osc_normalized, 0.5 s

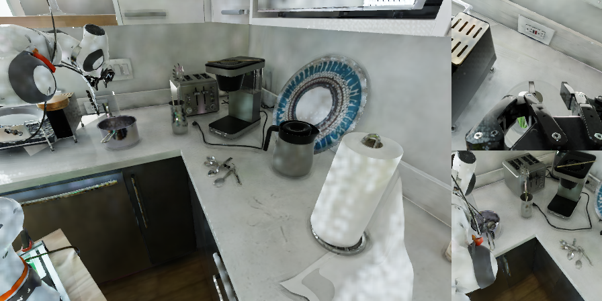R 564 673 222, 10 64 -77, 99 -4 9, 41. Camera 147 -557 527, 63 57 -53, 66 -75 -1

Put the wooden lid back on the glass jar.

[-0.316, -0.289, 0.059, -0.092, -0.297, 0.153, 0.05]
